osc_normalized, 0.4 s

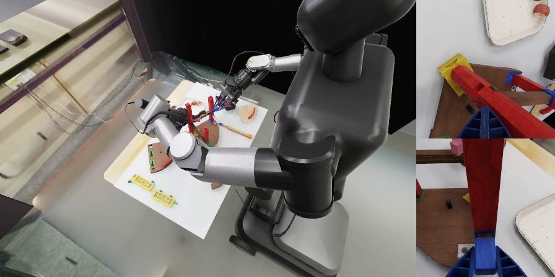R 381 -173 109, 38 76 -52, 89 -45 1, 18. L 460 -1 138, -7 -56 -83, -6 -82 56, 0. Camera 104 436 910, 24 -45 -86, -88 -47 0

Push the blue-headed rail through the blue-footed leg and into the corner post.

[0.000, 0.002, 0.005, 0.001, 0.000, 0.000, 1.00, 0.062, 0.165, 0.086, 0.002, -0.002, 0.005, 1.00]
